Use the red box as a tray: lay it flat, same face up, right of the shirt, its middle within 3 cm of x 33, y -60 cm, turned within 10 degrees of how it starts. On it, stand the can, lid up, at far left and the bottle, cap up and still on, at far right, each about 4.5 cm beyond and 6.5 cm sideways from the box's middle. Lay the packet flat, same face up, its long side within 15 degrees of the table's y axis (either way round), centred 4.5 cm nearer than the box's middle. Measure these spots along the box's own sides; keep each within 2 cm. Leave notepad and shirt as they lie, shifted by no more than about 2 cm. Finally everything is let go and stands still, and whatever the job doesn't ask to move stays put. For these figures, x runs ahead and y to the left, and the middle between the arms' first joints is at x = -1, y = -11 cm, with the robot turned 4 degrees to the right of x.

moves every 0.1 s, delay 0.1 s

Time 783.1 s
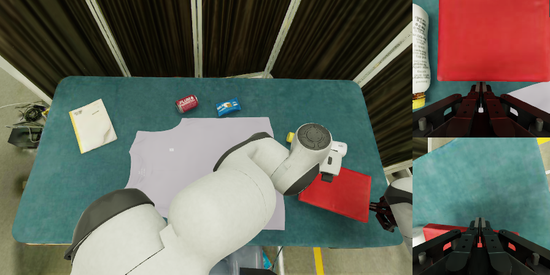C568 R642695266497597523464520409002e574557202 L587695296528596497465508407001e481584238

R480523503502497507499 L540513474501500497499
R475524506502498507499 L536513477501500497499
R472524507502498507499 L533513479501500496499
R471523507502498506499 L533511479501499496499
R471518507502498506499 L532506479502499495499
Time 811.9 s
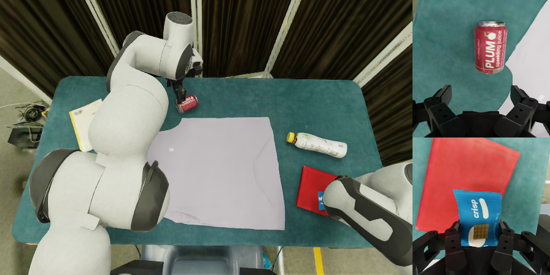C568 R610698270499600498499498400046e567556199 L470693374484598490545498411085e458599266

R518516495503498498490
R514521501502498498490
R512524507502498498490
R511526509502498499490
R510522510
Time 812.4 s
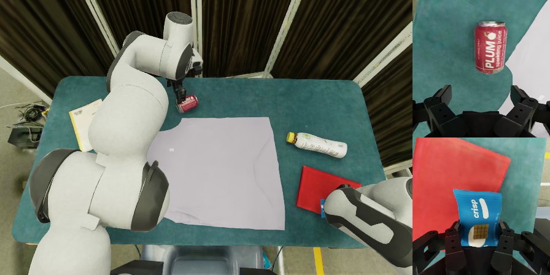C568 R613705265499600499499499400046e570556202 L470693374484598490545498411085e458599266

R510520511
R509517513502499498490
R509515514503499498490
R508514515503498498490
R507513514502498499490
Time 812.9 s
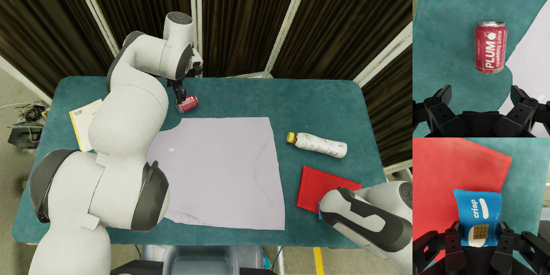C568 R614710264499600498499498400046e571558208 L470693374484598490545498411085e458599266

R507514514
R508511514
R509510515502498499490
R509509515502498498490
R510507516503499498490
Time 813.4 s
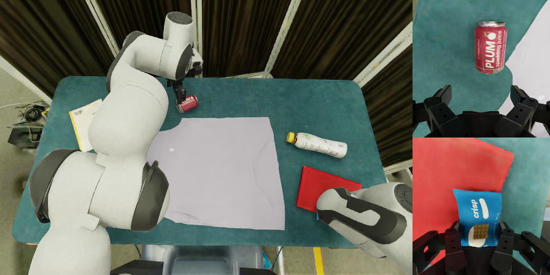C568 R613713264499600498499498400046e572559211 L470693374484598490545498411085e458599266

R510506516503499498490
R509505516502499499490
R509504515
R509504515
R510504515502498499490
R510504515502498499490
R510504515
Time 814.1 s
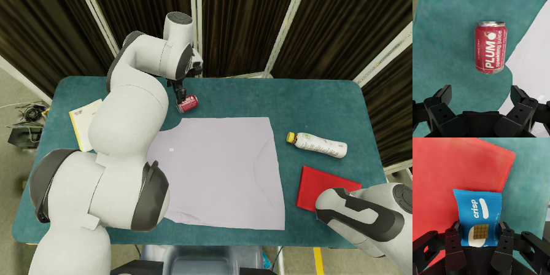C568 R613713264499600499499499400046e573559212 L470693374484598490545498411085e458599266

R510504515
R510504515
R509504513
R507504509
R504503504
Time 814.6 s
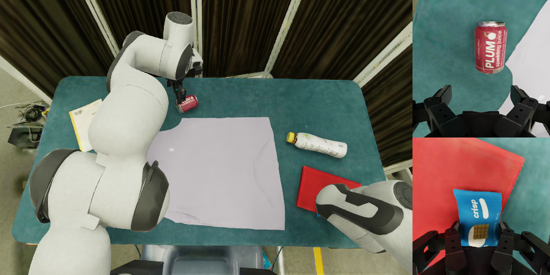C568 R615714267500600500500500400046e573560214 L470693374484598490545498411085e458599266

R502501501
hold
hold
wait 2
R501500501501500499539 L508500502
R501500500500500500539 L516500503
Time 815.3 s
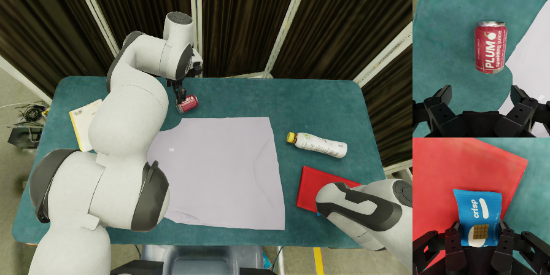C568 R615714267500600500500500400046e574560215 L470693374484598490545498411085e459599266

R501500500500500500539 L530500506499500501500
R500500500500500500531 L541500510
R500500500500500500522 L538501511
R499488500500500500513 L533503513
R499475500 L526505513500499501500
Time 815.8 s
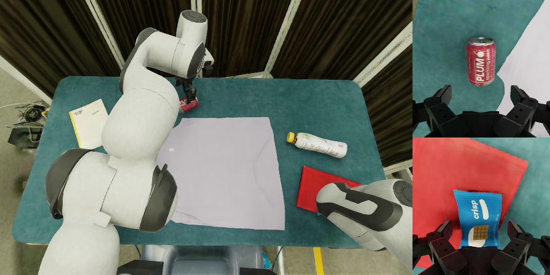C568 R616714268500600500500500400083e573560214 L481692374483598489544498410085e462603267

R498461502 L516504511
R496448502499501499500 L509503510
R495447501 L504502508
R491450509499504497500 L501501506
R487455516498505495500 L500500505
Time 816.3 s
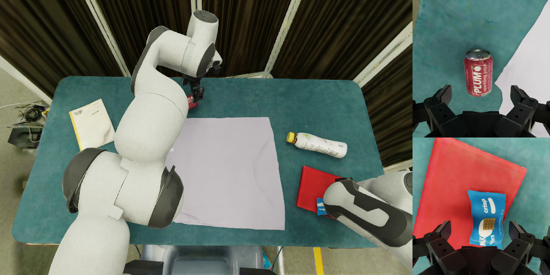C568 R617702272502600502501501400085e570557206 L486693376481598489543498410085e464609268

R487468513498505496500 L500500505
R484479521497505494500 L499501505
R484487527496506492500 L499501505
R485491530496507491500 L499501505
R486495536495507490500 L499501504
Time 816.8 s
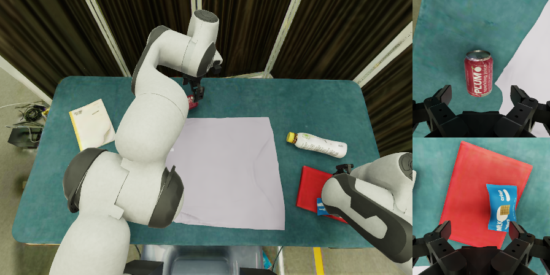C568 R613694281508600502497502400085e567556202 L486692376481598489543498410085e464609268

R488498540495507490500 L499501504
R490500542495508489500 L499501504
R491501544495508488500 L499501504
R492501544495508488500 L499501504
R493501544495508487500 L499501504
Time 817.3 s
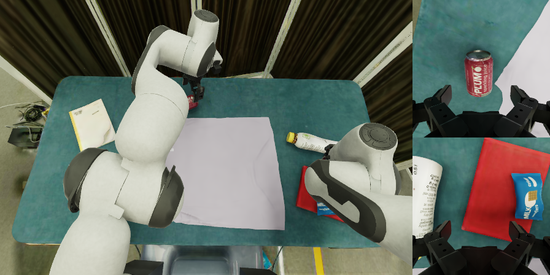C568 R606693298520598499490501400085e567559212 L486692377481598489544498410085e464610269

R494500545495509487500 L499501504
R494499546496509486500 L500501503
R495498546496509486500
R496497546496508485500
R498497542497508486500
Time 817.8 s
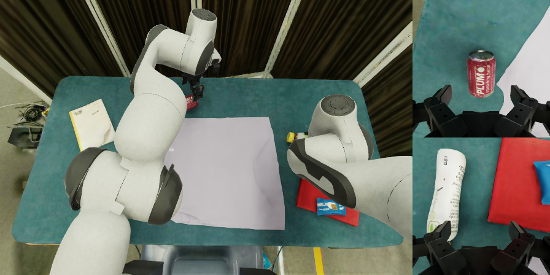C568 R600694313529595494484499401085e566563224 L485693378482598489545498411085e463612270

R501496538497507487500
R503496532498506488500
R506495525498506489500
R507494520498505489500
R507492516498505490500
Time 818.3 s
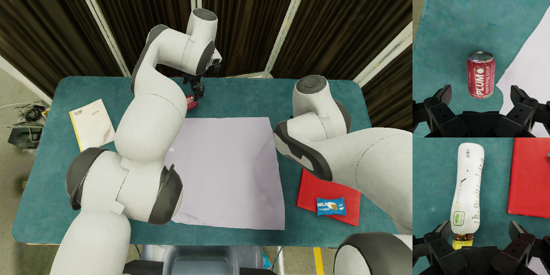C568 R597695326537593490479498402085e564569234 L486693378483598489545498411085e463612270

R507491513499504491500
R507491512499504491500
R507490511499504491500
R507490510499504491500
R507490510499504491500
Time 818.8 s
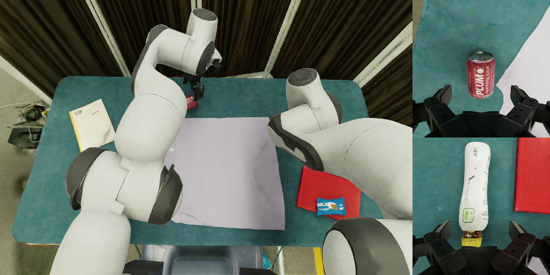C568 R596695330539591489477498403085e563572238 L486693378482598489545498411085e463612270

R508490507500504492500
R509490505500503492500
R510490502500503493500
R510490500500503493500
R510489500500503493500
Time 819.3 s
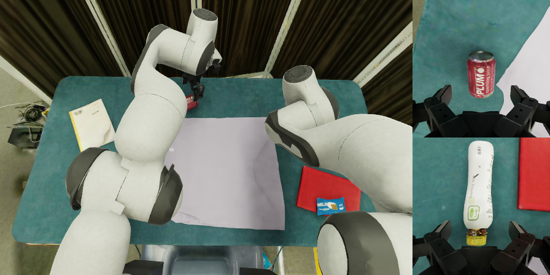C568 R595696333541591488476498403085e563573240 L486693378482598489544498410085e463612270

R510489499500503493500
R510489499499502493500
R510489499499502493500
R510489500500502493500
R510489500500502493500
R509489500500502493500
R509489500500502494500
R509489500500502494500
R509489500500502494500
R509489500500502494500
R509489500500503494500
R508490500500502494500
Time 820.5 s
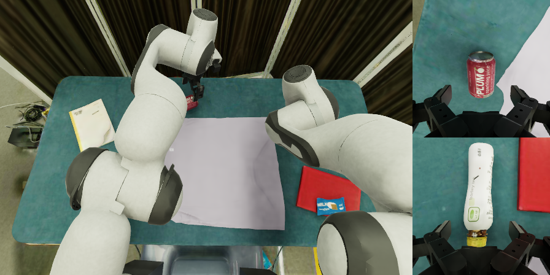C568 R596695333542590488475498403085e562573240 L486693378482598489545498410085e463612270

R506493499500502496500
R504495499500501497500
R504496498500501497500
R504496498500501497500
R504496498500501497500
R504496498500501497500
R504496498
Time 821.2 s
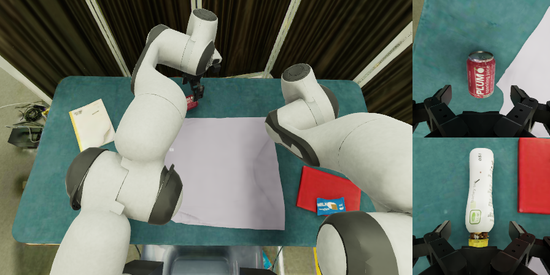C568 R597694333544589487475499403085e562573240 L486693378482598489545498410085e463612270

R503496498
R503496498
R503496499
R504496499
R507504498 L499512499
R510511498500502498500 L497524499
R514522497 L497538499
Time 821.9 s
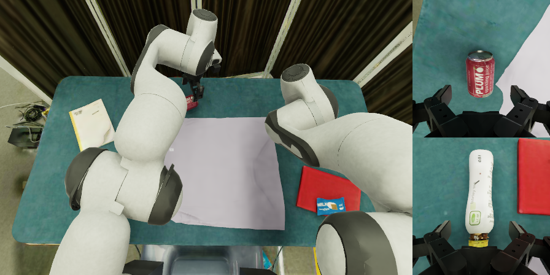C568 R598694333545588487474499403085e562574241 L486694377482598488545497411085e463612270

R517530497500503499500 L497547502
R517532499 L498547504
R517532501 L500542506
R517529502 L501534508
R515524503 L501526509
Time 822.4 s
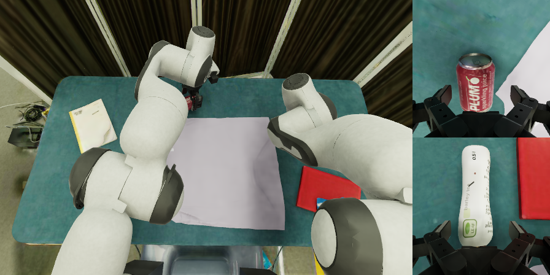C568 R602704330545588484471497404085e563577245 L484707375482597486545496411085e464614270

R514520504 L501520510
R511516504 L501517510
R509510505 L501513510
R508508505 L501510510
R507507505 L501508510
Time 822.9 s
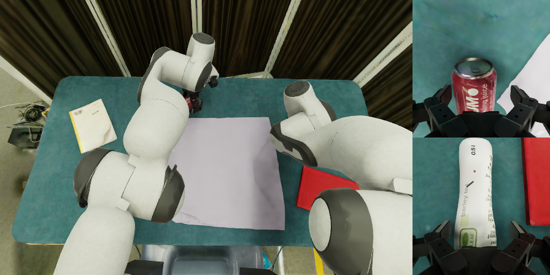C568 R605710329545588483471497404085e564580248 L484712374482597486545496411085e464617271

R508508504 L501508510
R508510504 L501507509
R509511503 L501505507
R508509504 L502503506
R506506504 L502502506
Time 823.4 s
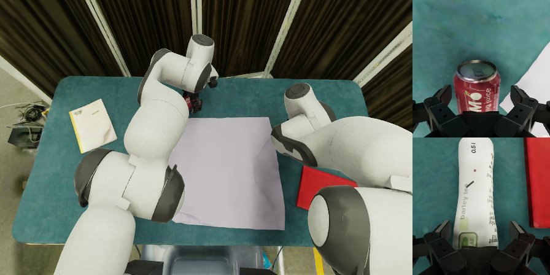C568 R607713329545588484471497404085e565581249 L484714375482598488545497411085e464618271

R505503505 L502502506
R504501505 L502502506
R504501505 L502502505
R504501505 L501502504
R504501504 L501501503
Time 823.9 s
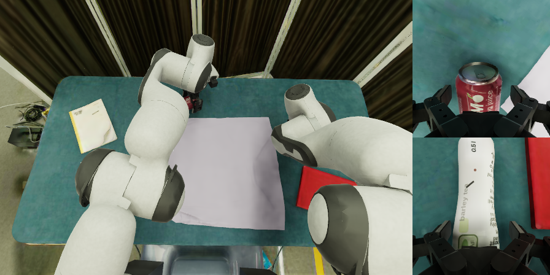C568 R607714329545588484471497404085e565582249 L484714376482598488545498411085e464618271

R504501504 L500501502
R504501504 L500500502
R504501504
R504501504
R504501503
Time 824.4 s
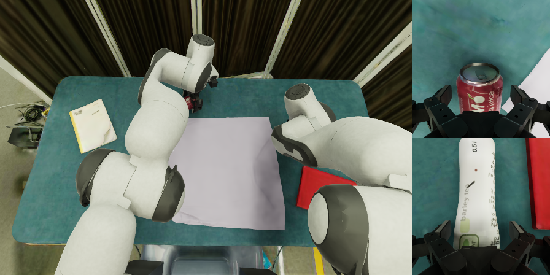C568 R607713329545588484471498404085e565582249 L484714377482598489545498411085e464619271

R503502502
R501502500
hold
hold
hold
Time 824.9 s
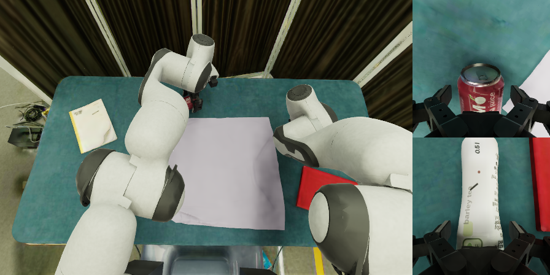C568 R608714330545588486471499404085e566582249 L485714377482598489545498410085e464619271

hold
hold
R499499500500500500460 L500500499500500500460
R499499499500500500460 L500500499500500500460
R499499499500500500460 L500500499500500500460
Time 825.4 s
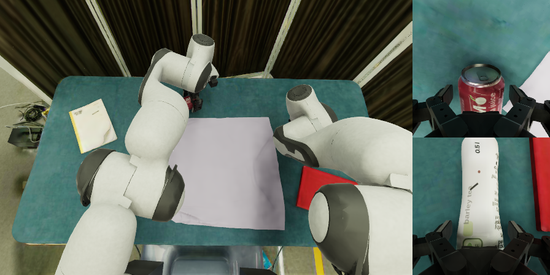C568 R608714330545588486471499404077e566582249 L485714377482598489544498410077e464620272

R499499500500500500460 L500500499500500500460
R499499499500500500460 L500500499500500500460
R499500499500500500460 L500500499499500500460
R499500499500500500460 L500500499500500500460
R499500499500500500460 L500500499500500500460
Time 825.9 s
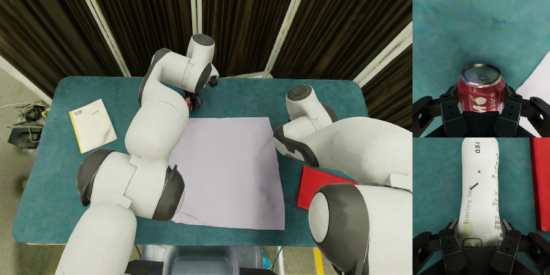C568 R608714330545588486471499404058e566582249 L485714377482598489544498410058e464619271

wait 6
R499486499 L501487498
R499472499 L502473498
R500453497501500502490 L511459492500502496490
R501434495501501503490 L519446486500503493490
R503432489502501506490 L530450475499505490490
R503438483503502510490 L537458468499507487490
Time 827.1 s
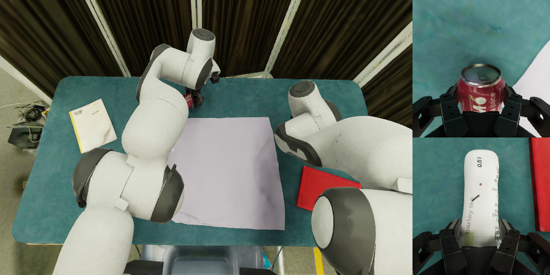C568 R609707332546588488471502404054e566579246 L488707377485598491544498410058e464615270

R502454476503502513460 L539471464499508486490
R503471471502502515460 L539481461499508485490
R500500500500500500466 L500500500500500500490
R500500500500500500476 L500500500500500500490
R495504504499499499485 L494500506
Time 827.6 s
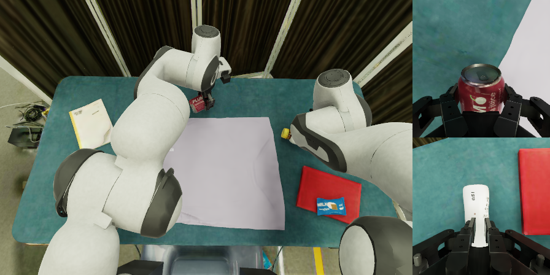C568 R613693329539592491467505406010e568571237 L500700370498600491540493408058e464603266

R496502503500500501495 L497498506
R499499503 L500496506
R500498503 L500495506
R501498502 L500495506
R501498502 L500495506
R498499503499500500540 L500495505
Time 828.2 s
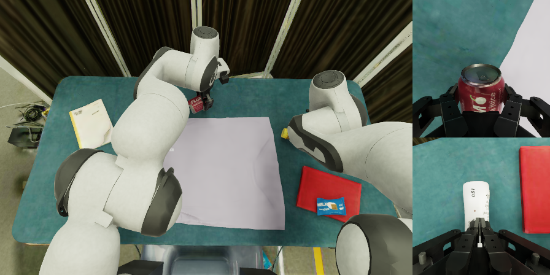C568 R612694329540591491468505405001e567571237 L499701370497600491540493409058e464603266

R496500504499499500540 L500495505
R492501506498498499540 L500495505
R488502508497497498540 L500495505
R486503509496497497540 L500495505
R486504509495497497540 L500495505
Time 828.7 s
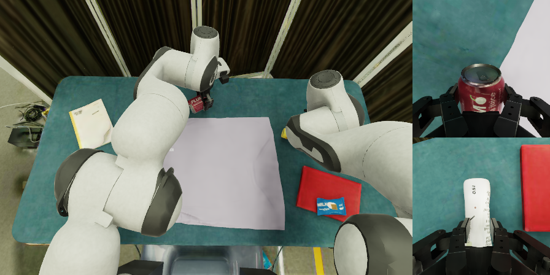C568 R610694330540591492470505405036e566572238 L499701371497600491540493409058e464603266

R487504508494498496540 L499497504
R488503508494498496535 L499499502
R490506507494498496526
R491509506495498497517 L498500499
R494519505495499497508 L498500498
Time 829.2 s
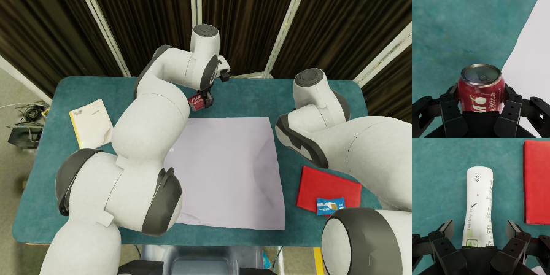C568 R604697333544589490474502403085e564574241 L499700372497600492540494409058e464604266

R497526503496500498500 L498499498
R499522503497500498500 L498499498
R500523503 L498499498
R501521505 L498499498
R501519506 L499499498
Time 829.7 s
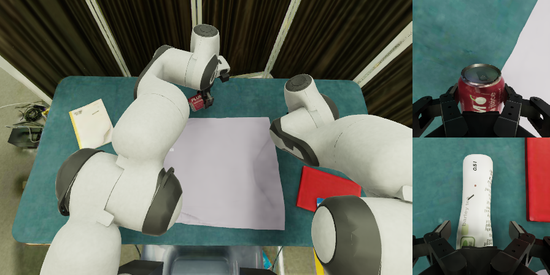C568 R603704332545589487474499403085e564578245 L499700372497600492540494409058e464604266

R501517506 L499499498
R501514506
R502511506
R502510506
R502509506
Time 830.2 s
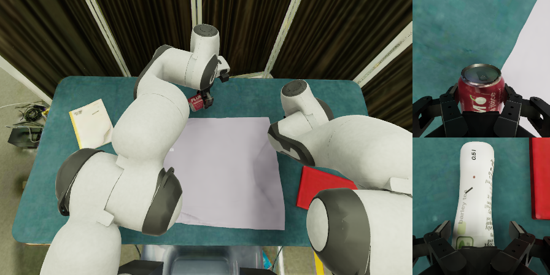C568 R602711332545589487474499403085e564581248 L499700372497600492540494409058e464604266

R503510506
R503509505
R503507505
R503504505
R504501506
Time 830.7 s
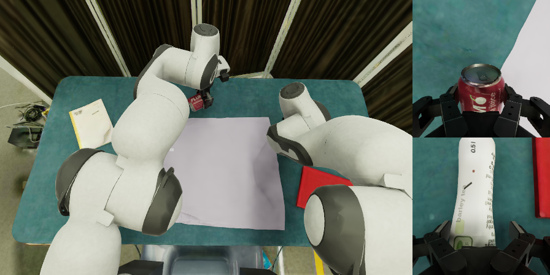C568 R602714332545589487474499403085e564582249 L499700372497600492540494409058e464604266

R504500506
R504499505
R504500505
R503500504
R503500504
R503500504
R503500504
R503500504
R503500504
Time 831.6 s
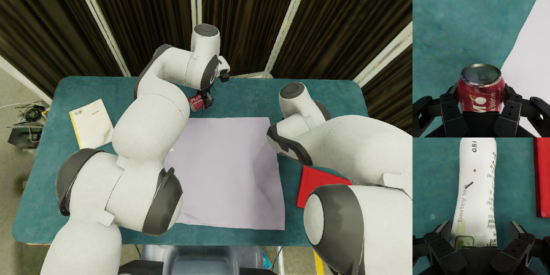C568 R602714333545589487474499403085e564582250 L499700372496600492540494409058e464604266

R503500503
R502501501
hold
hold
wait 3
R501499500499500500460
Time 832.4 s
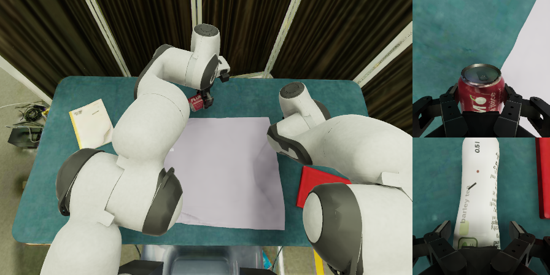C568 R603714334545588488474500403085e564583250 L499700372496600492540494409058e464604266

R500499500499500500460
R500499500499500500460
R500500499499500500460
R500500499499500500460
R500500498499500500460
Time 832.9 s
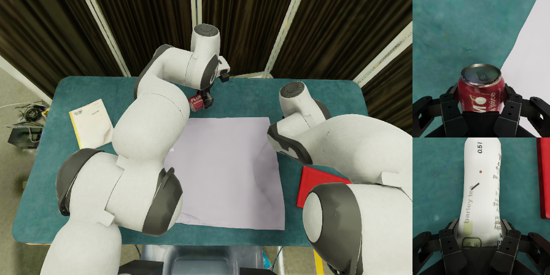C568 R603714334545588488475500403058e564583250 L499700372496600492540494409058e464604266

R500500498499500500460
R500500498499500500460
R500500498
R500500498
R500500498
R500500498
R500500498
R500500498
R500500498
R500500498
R500486498 L512499492500502496490
R500472498 L524497484501504491490
R501460497499500501490 L535496476501505487490
R501448496500500502490 L542493469501507483490
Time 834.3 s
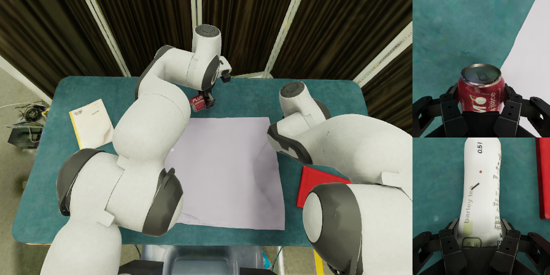C568 R604713334546588487474499403058e564583250 L502700371499600492539493408058e464603266

R500440495501501504490 L542490463501508482490
R499447494501501504490 L529489468501507486490
R500454489503501507490 L527488467501507486490
R502461484504501510490 L528488466501507485490
R503465479504502512490 L534488463501507482490
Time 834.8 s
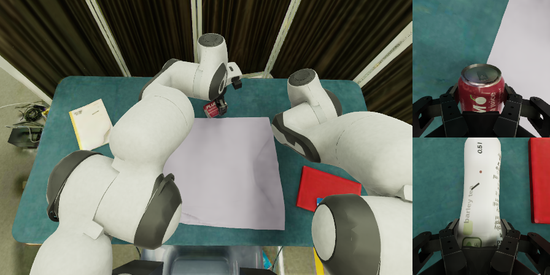C568 R605700335544589488473500404058e564577245 L516699363514599493531489406058e464597262

R501470481504501510490 L525490469501506486490
R501472481507501512490 L526490468502506485490
R500475480509501514490 L528489467502507485490
R501476478510501517490 L533488464502508483490
R500477481508501514490 L524489469502506486490
